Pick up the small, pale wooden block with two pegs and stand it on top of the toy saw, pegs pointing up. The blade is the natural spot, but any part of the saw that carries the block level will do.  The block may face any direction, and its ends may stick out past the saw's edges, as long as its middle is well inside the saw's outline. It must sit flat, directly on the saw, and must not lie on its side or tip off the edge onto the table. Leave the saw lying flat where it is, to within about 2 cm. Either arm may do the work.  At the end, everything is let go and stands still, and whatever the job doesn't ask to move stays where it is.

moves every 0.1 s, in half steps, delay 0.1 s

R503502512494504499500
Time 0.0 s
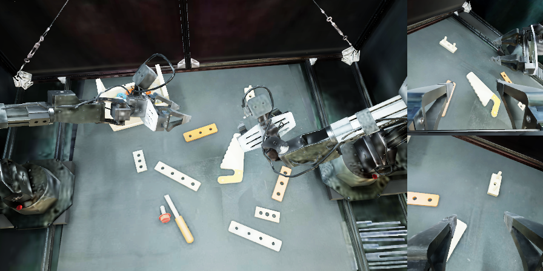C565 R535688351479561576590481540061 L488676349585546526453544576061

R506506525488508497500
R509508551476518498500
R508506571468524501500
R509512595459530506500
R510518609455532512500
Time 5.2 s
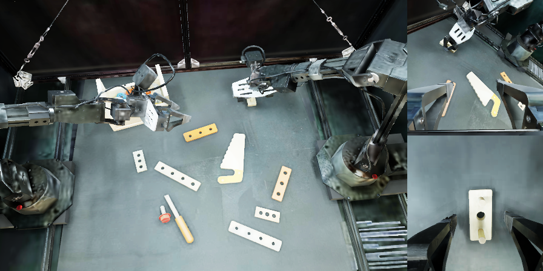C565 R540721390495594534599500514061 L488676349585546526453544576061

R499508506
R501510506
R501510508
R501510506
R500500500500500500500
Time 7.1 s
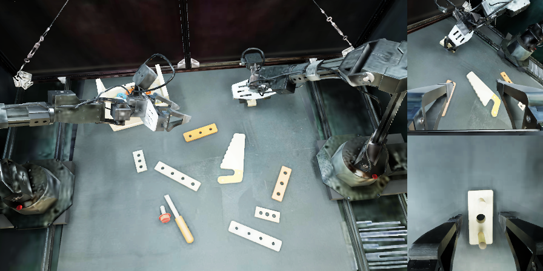C565 R540723390496594534599499513030 L488676349585546526453544576061

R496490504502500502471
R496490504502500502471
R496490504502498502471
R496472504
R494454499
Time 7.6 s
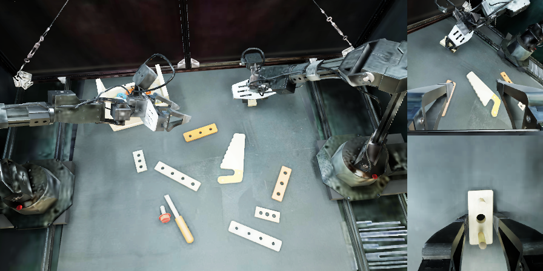C565 R540723389497594534599499514029 L488676349585546526453544576061

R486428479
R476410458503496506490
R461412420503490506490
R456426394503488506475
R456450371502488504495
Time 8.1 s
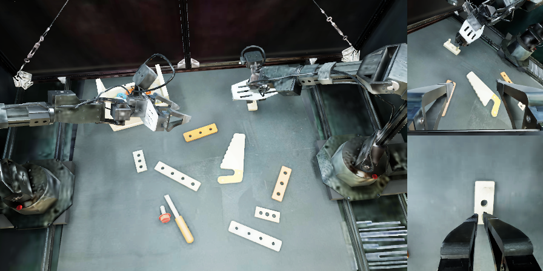C565 R536710377496594534599498517000 L488676349585546526453544576061

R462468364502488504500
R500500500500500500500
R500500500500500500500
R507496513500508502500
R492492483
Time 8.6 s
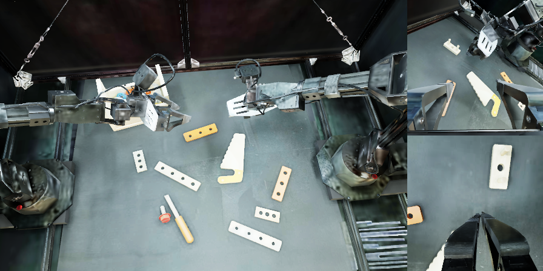C565 R534709366496594534598498519000 L488676349585546526453544576061

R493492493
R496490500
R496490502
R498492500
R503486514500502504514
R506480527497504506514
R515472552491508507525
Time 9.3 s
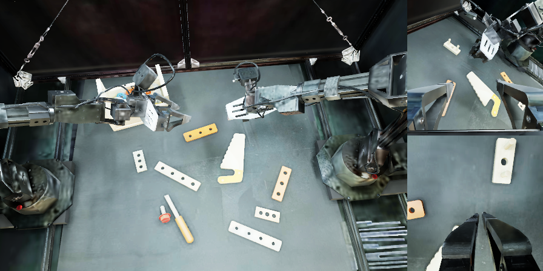C565 R534709365496594533598498520012 L488676349585546526453544576061

R520464572489512511517
R519476582487514511523
R517492582485512509516
R508512563486508503523
R504526545488506499516
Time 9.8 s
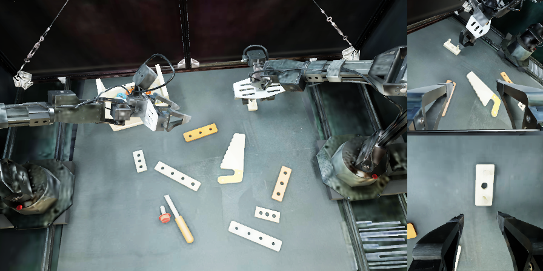C565 R540709380497598522599501512050 L488676349585546526453544576061

R498520526492504497508
R494514518
R493502515
R491492515
R489488513
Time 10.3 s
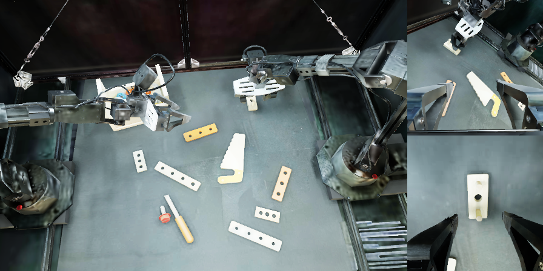C565 R541714381500599517599498511057 L488676349585546526453544576061

R489488513
R489488513
R491488513
R491486511
R491486511
R491486511
R491486511
R491486511
R493488511
R495492506
R496494504
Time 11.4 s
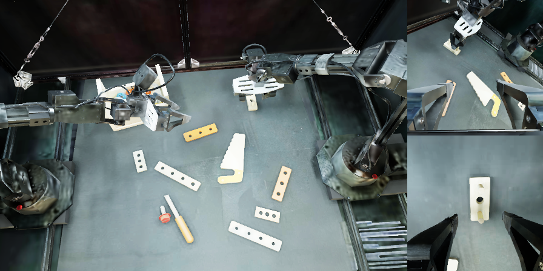C565 R540713383499598518599499511057 L488676349585546526453544576061

R496494504
R498494502
R498494502
R498494502
R498494502
R496494502
R498494502
R498494502
R498494502
R498496502
R498496502
R498496502
R498496502
R498502502
R502508502
R504514502498500500500
R506518503
R506524499
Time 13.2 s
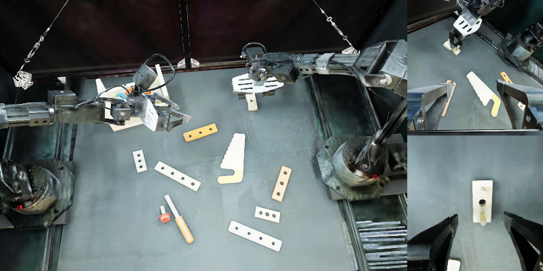C565 R540713384497598519599501511057 L488676349585546526453544576061

R506526497
R509528495498502496500
R511530495497502494500
R513530493497502494500
R513530493497502494500
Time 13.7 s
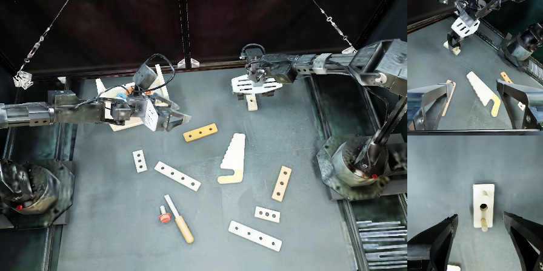C565 R539716384497598519599501511057 L488676349585546526453544576061

R511530495
R513532493496502496500
R513532491
R513532493
R513532493496502496500
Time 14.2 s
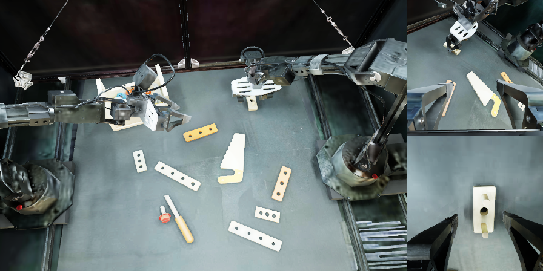C565 R539719385497598519599501511057 L488676349585546526453544576061

R513530493
R513530493496502496500
R513532491497502494500
R513530491496502496500
R513530491
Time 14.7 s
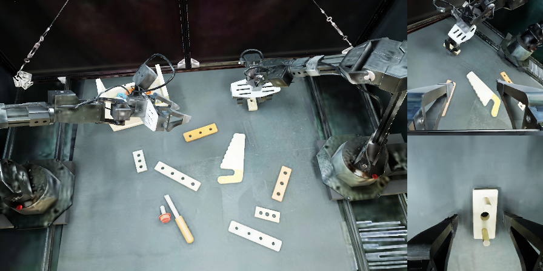C565 R539722385497598518599501511057 L488676349585546526453544576061

R513530491
R513532491496502496500
R500500500500500500500
hold
hold
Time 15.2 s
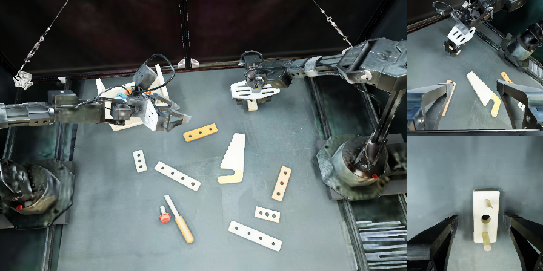C565 R539723385497598519599501511058 L488676349585546526453544576061

hold
R502502498500500500460
R502502498500500500460
R502502498500500500460
R502502498500500500471
R502502498498500498471
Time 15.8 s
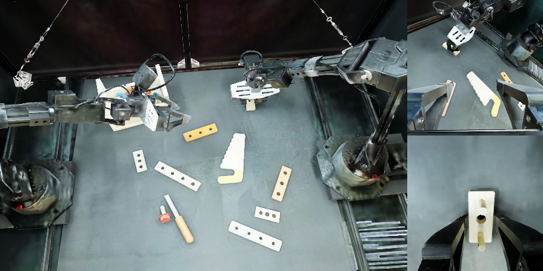C565 R539723385496598519599502511029 L488676349585546526453544576061

R504502498498500498471
hold
hold
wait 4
R500486498
R498470496
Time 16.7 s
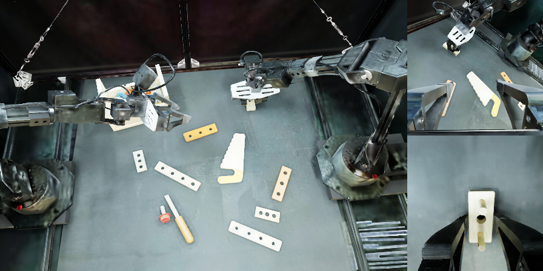C565 R539723385497598518599501511029 L488676349585546526453544576061

R492444477502504502490
R484424460502506502490
R471428421502510502490
R462440392502512502490
R459460376502512502490
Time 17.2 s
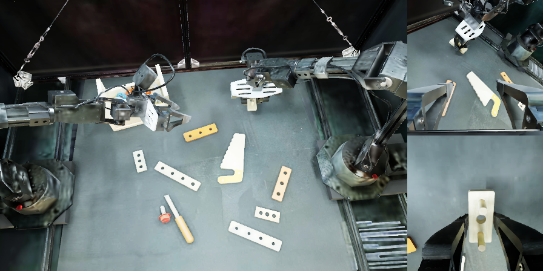C565 R536711374499598518600501503029 L488676349585546526453544576061

R464476370500512500490
R470496367500512498490
R474506369500512498490
R477518381500510498490
R482526394500510496490
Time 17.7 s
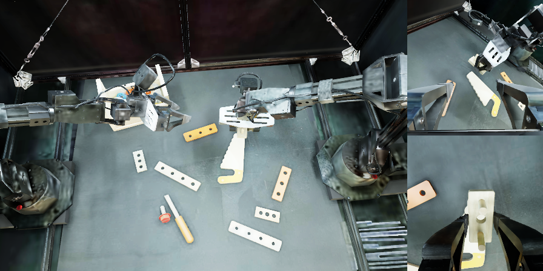C565 R527708347499598519600503492029 L488676349585546526453544576061

R485536420500508496490
R487540441500506498490
R492534461
R492528477
R499518488
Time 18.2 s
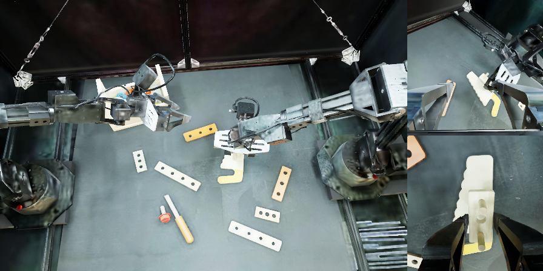C565 R525715335501598519599502487029 L488676349585546526453544576061

R501512492
R503508494
R503508494
R503508494
R503506494
R505506494
R503506494
R505506492
R505506494
R505506494
R503506494
R505506494
R505506494
R505506494
R505506494
R505506494
R505506494
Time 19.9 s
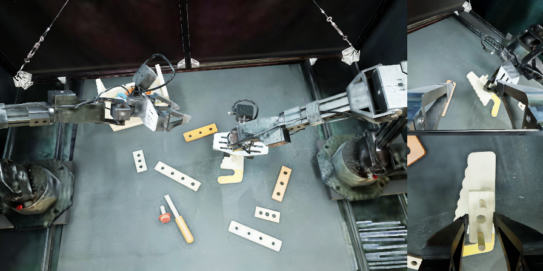C565 R525716334501598519599502487029 L488676349585546526453544576061

R504506496
R504506498
R504502498
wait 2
R502508500
R504512500
R502514500
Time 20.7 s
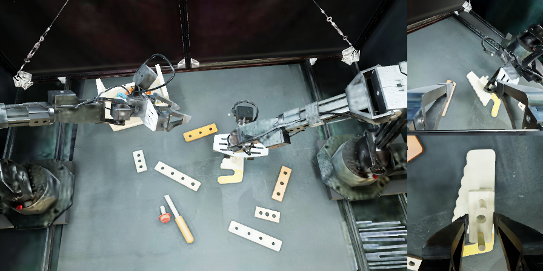C565 R525717334501598519599501487029 L488676349585546526453544576061

R502516500502500498490
R504518500
R504518500
R502516500
R502516500
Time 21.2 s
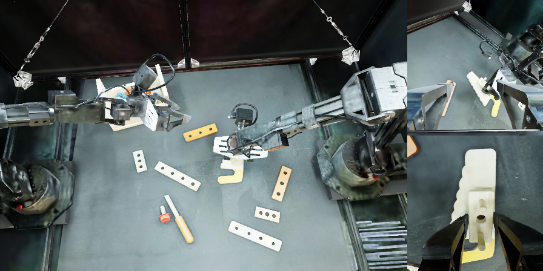C565 R525720334502598520599501487029 L488676349585546526453544576061

R502516500
R502516500
R502518500
R502516500
R500500500
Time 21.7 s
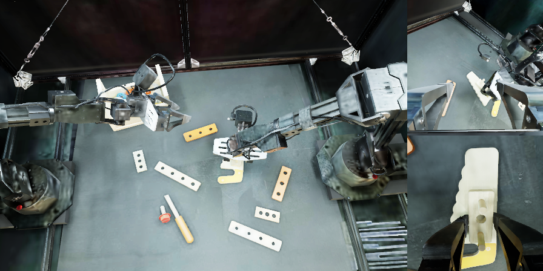C565 R525722334501598520599501488029 L488676349585546526453544576061

R500500500
R502500500
R502500500
R502498500
R502496500
R500494500
R500492500
R498492500
R496490500
R496492500
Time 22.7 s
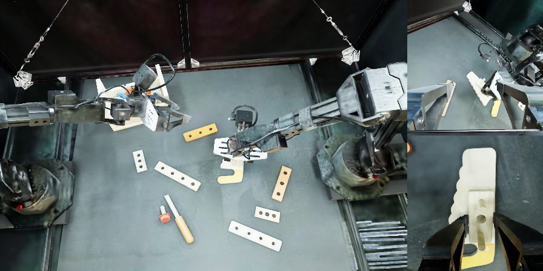C565 R526722334503598520599500487029 L488676349585546526453544576061

R494492499
R492492501
R494492501500500502514
R492492501500500504512
R492492499500498504510
R494492501
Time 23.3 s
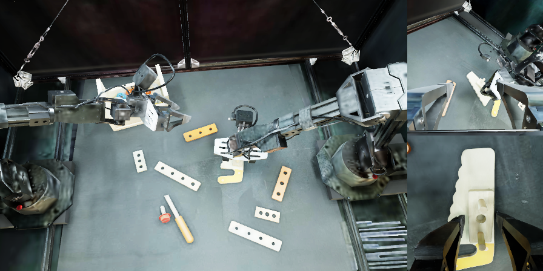C565 R526722334503598520599500487040 L488676349585546526453544576061

R494490501
R494492499
R494482501
R496474500
R494456499500500502505
R492442501500500502505
R490424499
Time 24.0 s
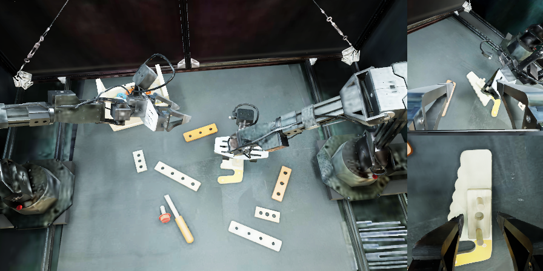C565 R526718334504598520599499486045 L488676349585546526453544576061

R490412501
R490416499
R490424499
R490440499
R492452499
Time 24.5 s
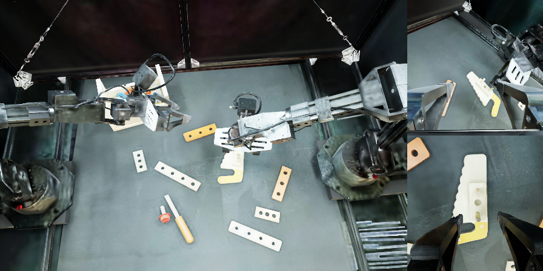C565 R526704334504598520599499486045 L488676349585546526453544576061

R490468501
R490478501499498506500
R490484499
R490484501
R492486501
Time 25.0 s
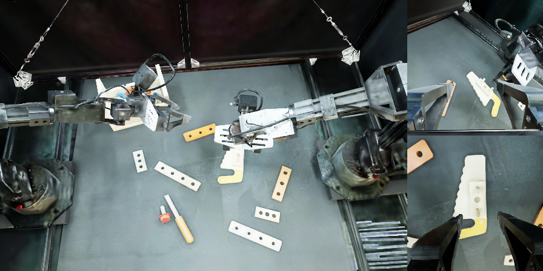C565 R526702334504598520599499486045 L488676349585546526453544576061

R490486499
R492486499
R492486501
R492486501
R492486501
R490486501
R492488501
R492490501
R492490501
R494490501
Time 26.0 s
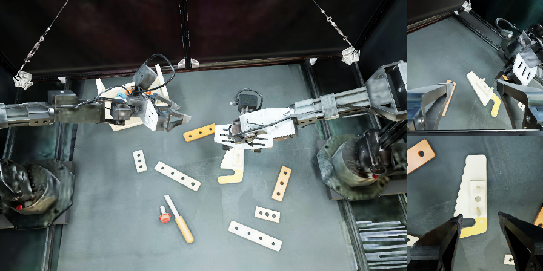C565 R526701334503598520599499487045 L488676349585546526453544576061

R494490501
R494490501
R494490501
R494492501
R494492501
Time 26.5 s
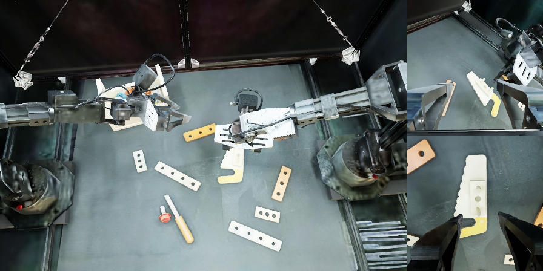C565 R526701334503598520599500487045 L488676349585546526453544576061

R494492501
R494490499
R494490501
R494492501
R494492501
